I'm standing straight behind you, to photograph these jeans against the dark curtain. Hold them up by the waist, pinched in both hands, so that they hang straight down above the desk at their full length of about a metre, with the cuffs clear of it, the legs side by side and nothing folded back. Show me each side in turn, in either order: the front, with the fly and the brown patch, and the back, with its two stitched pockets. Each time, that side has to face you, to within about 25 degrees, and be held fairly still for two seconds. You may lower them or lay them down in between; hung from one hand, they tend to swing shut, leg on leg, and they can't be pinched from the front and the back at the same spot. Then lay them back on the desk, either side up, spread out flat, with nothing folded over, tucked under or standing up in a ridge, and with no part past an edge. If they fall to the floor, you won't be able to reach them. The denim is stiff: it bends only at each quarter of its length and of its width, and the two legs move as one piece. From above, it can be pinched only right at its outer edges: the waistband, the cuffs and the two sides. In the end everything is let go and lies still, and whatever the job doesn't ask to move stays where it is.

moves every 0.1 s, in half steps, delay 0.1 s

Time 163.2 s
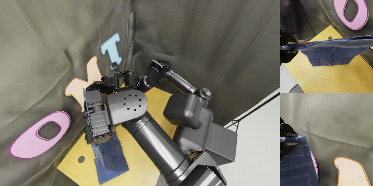C555 R431638347404522485521597509009e532665408 L455639288471596504590526534009e534608248

R501452498497506503491 L494460492495504512491
R502462501497504503491 L497474495498502509491e496504489
R500480503 L498488499e492504488
R499488507 L502500504
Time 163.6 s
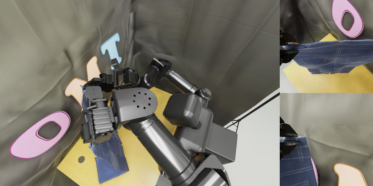C555 R431630346403522487521597508009e532660405 L454632286463593502588534532009e536608247

R499492507
R499494504
R501494506
R501494506
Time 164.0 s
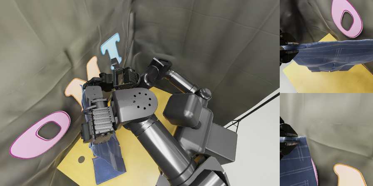C555 R431630346403522487521597508009e532660405 L454632286463593502588534532009e535608247

R501494506
R501494506
R501494506
R501494506
R501494506
R501494506
R501494506
R514498512 L515506507501500496491
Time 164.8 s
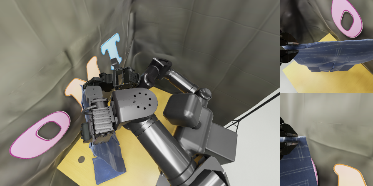C555 R431630346403522487521597508009e532660405 L454632286463593502588534532009e536608247

R527502517 L530510514502500491491
R554510529 L556516526504502485491
R574516536498502499491 L575524532507502480491
R589522540500502497491 L588528535508502475491
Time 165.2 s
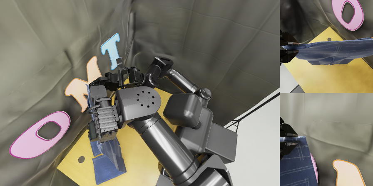C555 R439633349403523487522597508009e535661411 L462635290472596505591525533009e538607247

R593524541500502497491 L594532537507502472492
R594530540 L595538535510504469492
R594538534500502497491 L597544531510502466492
R583548522501500496491 L586552519511502465492
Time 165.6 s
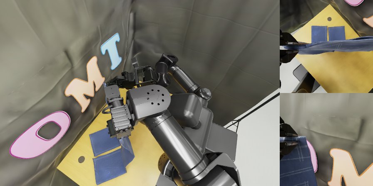C555 R458640357404526488525596509009e545664422 L481642297494599513594502534009e542608246

R571548515500500497491 L573556512511502465492
R548560501500500497491 L552566497511502462492e493508474
R529568487501500496491 L534572487511502462492e487510471
R505572478 L511576478511498465492
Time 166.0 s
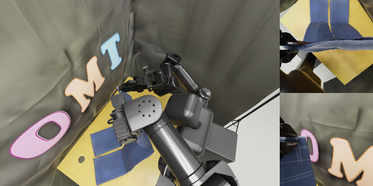C555 R471654358405529489528595510010e550668427 L495656298523594524590470531009e539610240

R488574474500498497491e475540489 L498576475508498468492
R484558482e479544491 L494560482506498477492
R486544488498498496491 L495542488503498484492e487502497
R491518495 L499520494502500491492e502496507
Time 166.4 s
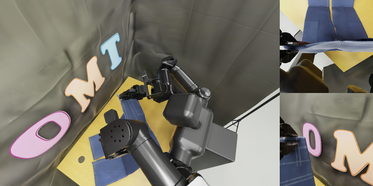C555 R469664354405530488529595511010e547672425 L494666295536588529584455531009e533612235

R496506499 L503508497
L503502500
L503502500
hold
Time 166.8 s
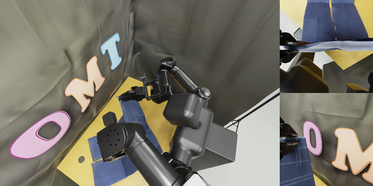C555 R469666353406531487529595511010e547673425 L493668294539587530582453531009e534612236

hold
L503502500
L503502500
L503502500
L503502500
L503502500
L503502500
L503502500
R499486507 L499492504498504506492
R501476511499504502491 L495482506495506509492
R502454523499510502491 L491460514492508519492
R503436528499512502491 L485444518491512526492
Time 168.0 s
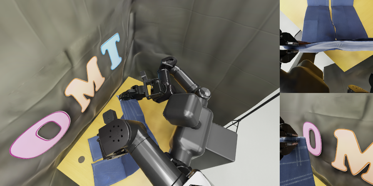C555 R469663354406531488530595511010e547671425 L492665294535590527585458530009e535611238

R503422534497514503491 L481432523492514532492
R503416537496514505491 L479428525490514534492
R505412535496514505491 L481426526492514535492
R506412536499516504491 L481426526492514535492
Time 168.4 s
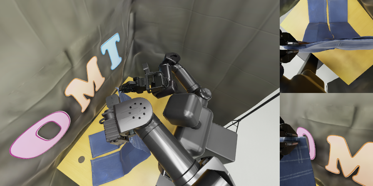C555 R470650360405531496530595508009e549662424 L487651298515597518595480525009e540608244

R506412536499516504491 L481426526492514535492e510494519
R506412536499514504491 L481426526495514535492e503496515
R506412536498514506491 L480428527496516533492
R509412536496514505491e537434490 L477426528495516535492
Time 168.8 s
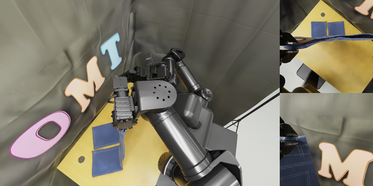C555 R471634366405530505530595506009e552651422 L483635303492599513598506516009e543607249

R509414533497514503491e540432486 L478426529495514535492
R513408534499516507491 L480424527497514534492
R510414535499516504491 L478424526497514534492e494498510
R507418532499514502491 L477424528497512534492e489498509
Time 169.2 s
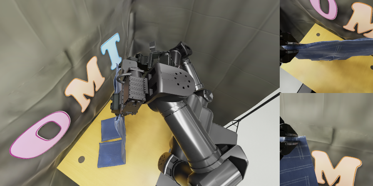C555 R473618372405528514529596503009e559640420 L478619308468594512595532506009e545606253

R506424531497514503491 L480434527500514531492
R508430528499512504491 L482438524500512528492
R506450521500508503491 L489454517499508520492
R503466515499506502491e517478488 L491470511498506514492
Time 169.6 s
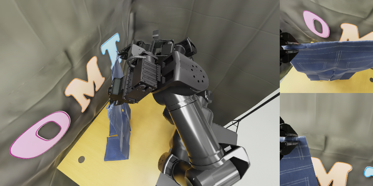C555 R474604377406527522528596501009e562632416 L474606313450585515586551499009e544606255

R501484508e514484493 L495486506499504507492
R503490505 L499496502
R499496504
R499498504
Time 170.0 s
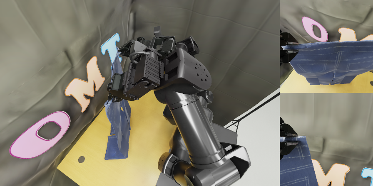C555 R474601378407527524528596500009e564630415 L473603314446583516584555497009e544606255

R499498504
R499498504
R499498504
R499498504
R499498504
R499498504
R499498504
R499498504
R499498504
R489510501 L493512499500498497492
R479522500497498503491 L485526496499498492492
R458550494497494503491 L471552491500496482492
R444570489499492504491 L460570485499492476492
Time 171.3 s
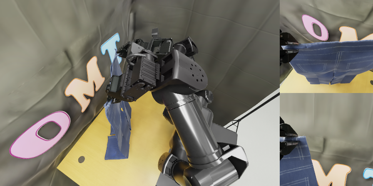C555 R471604378406526522526597500009e561632415 L471607313449585515586551498009e542606255

R431586489499492502491 L453584487499490473492
R425592493497490500491 L452590489499490470492
R423594496497488500491 L454592493500488469492e432508500
R426592498498486499491 L454592498502486470492e429510504
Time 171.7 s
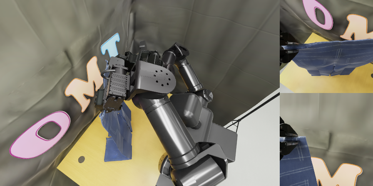C555 R455622375404523514523597503009e551646419 L461625311468594512595532507009e531607255

R425590505498486499491e459598515 L461592506502488470492
R424590507496486499491e463602513 L463590510503486471492
R422592506494484498491 L464590509503484471492
R425592505497484497491 L467592509503484471492
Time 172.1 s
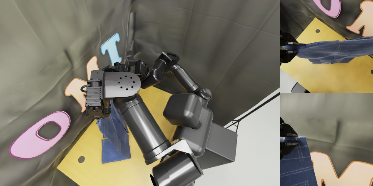C555 R441637375403522505522597505009e545662421 L453640312483598512597515517009e519609257

R428604499498482493491 L477604509504482470492
R430600494498480496491 L479608506504480470491
R436590486497480497491 L489596501506482474491
R439590480497480497491e483570486 L493598496508480475492
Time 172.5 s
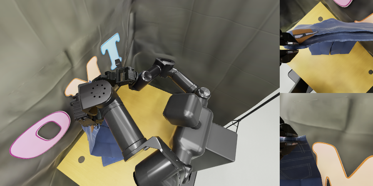C555 R426657373403524490523597509009e543677422 L448659312499599515595496531009e507613259

R447592466498480499491e483568480 L502598488508480478492
R454592459496478499491 L510598482507480480492e474520475
R463590448497478497491 L519594474508480481492e490512468
R470592439498480499491 L518594463506480484492
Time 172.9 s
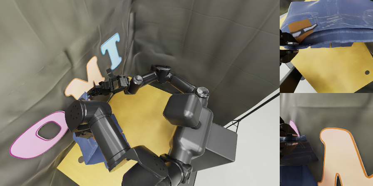C555 R415679364407525473522597513009e539689418 L448681309511597523586479547009e499619252

R483582436500482497491 L523584460506482487492
R492576441501484496491 L529576462503484490492
R495550456500490497491 L523554472504490493492e516498474
R496534471500494497491 L518536481502494494492e516492490
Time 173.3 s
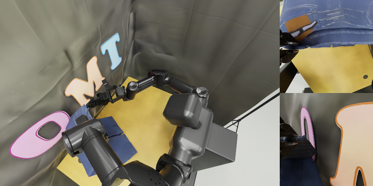C555 R413693353411527463522596516009e537694415 L451695302514595528579472555009e499622244

R499510486 L511516491
R498500496 L507506498
R497494500 L506502502
R499494502 L506502502
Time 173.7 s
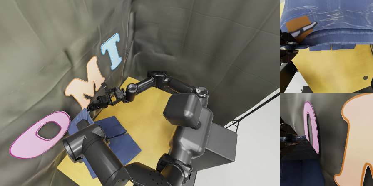C555 R413696351412528462523596517009e536695413 L452698300514595529577471557009e500621243

R500494500 L506502502
R500494500 L506502502
R500494500 L506502502
R500494500 L506502502
R499494502 L504502501
R499496502 L504502501
L504502501
L504502501
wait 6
R501508490500498500491 L508514494
R503518481 L514524486500498497492
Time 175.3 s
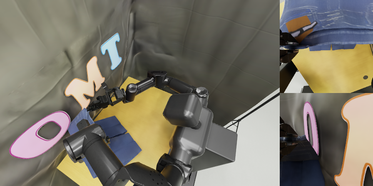C555 R413696350412528461523596517009e536696413 L452698300514595529577471557009e501621242

R509542461503492497491 L526544472502494494492
R515560448504490495491 L535560461502490494492
R521574437505490491491 L544574453502490494492
R525580435506490490491 L550578453502490494492
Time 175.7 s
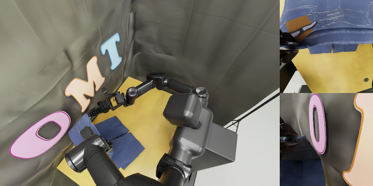C555 R415705343415531458524595520009e536698411 L457708294514594531574469560009e502624234

R531582438508488491491 L556578455502490494492
R536582441509490489491 L557578459501492496492
R541582448509490489491 L561580465501492496492
R544584451510490488491 L564580470502492494492
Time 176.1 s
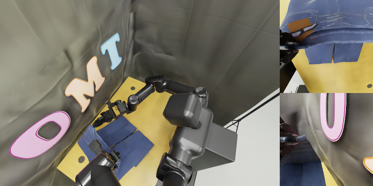C555 R421721331420539454529592527009e535703408 L466724285513594533569468565009e506630222

R546586458512492486491 L565582479502492494492
R548586464513492487491 L565584484503492497492
R546580473512490489491 L562576492501492498492
R544574479510492488491 L559570497500494497492
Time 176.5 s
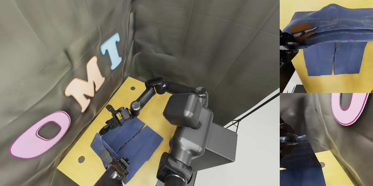C555 R431740323427550453535586538010e536707407 L479743281512593534564466569009e509638213

R532554487508494491491 L544550500
R523536488505496494491e498498499 L531532500501498496492
R512518495e497494500 L517516501
R505506497 L510506501
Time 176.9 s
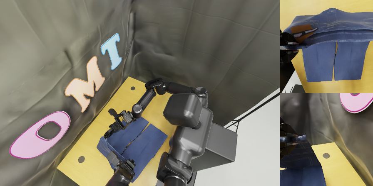C555 R435748322431556454538582542010e536708406 L485750280512593535562466570009e508641211

L504502501
L504500501
L504500501
L504500501
L504500501
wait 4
R509512502501498498491 L510512506500498500492
R515524504504496495491 L521526512501496498492
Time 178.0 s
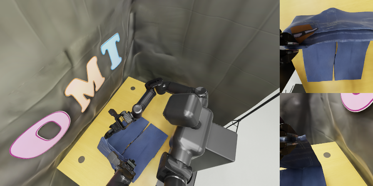C555 R435749322431556454538582543010e536708407 L485751281512593535562466570009e508642210

R532548511508492494491 L542548525503494497492
R543566517509490492491 L556564533504492495492
R555574525512488489491 L571568546508490494492
R562574531515488489491 L577568554508488494492
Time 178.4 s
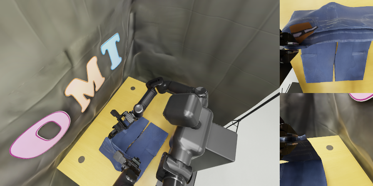C555 R442759325436562454539578549010e539708410 L494761286511592537558464573009e503651208

R566564540515488489491 L582558564506488492491
R567556545515488489491 L584550571508488491491
R564552551517488488491 L579548577507488495491
R563554555519490487491 L577550580504488495491
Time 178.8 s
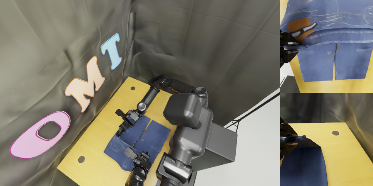C555 R455771333445571456541568561010e544707416 L509773299510590541551459576009e499678205

R559564554522490487491 L568558578500490497491
R554574553522492487491 L562570573496492502491
R551586548523492485491 L557582563489492504491
R551596545524492484491 L553590558485492506491
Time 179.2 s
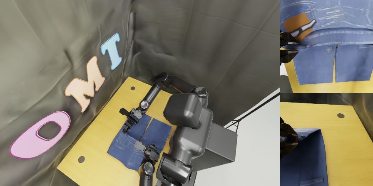C555 R466784345455582465542555572010e548706421 L522786314505592539547463580009e511718209

R543600539526494485491 L546598551482494506491
R541606535526496485491 L541602545479496506491
R537604528523496485491 L533600535478498508491
R535600527522496487491 L530596530478498508491
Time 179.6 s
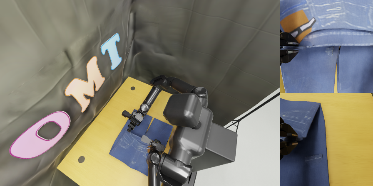C555 R473804354464591479545537582010e547709418 L530806324498596527546477585009e524741225

R527582520517496488491 L523582522481498507491
R526570516516498490491 L518570515484498507491
R518548510512498492491 L511550509488498505491
R516534506508498494491 L507534504492498504491
